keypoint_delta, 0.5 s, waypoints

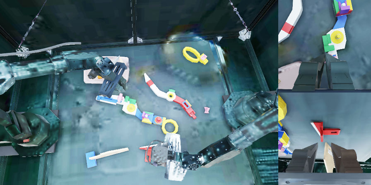R 62 730 39, -63 76 15, -13 9 -99, 29. L -70 697 289, 33 93 -14, -41 1 -91, 0. Camera 795, -1 93 37, 100 1 0

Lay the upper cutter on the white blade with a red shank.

R499508499502501497504502506 L500500500
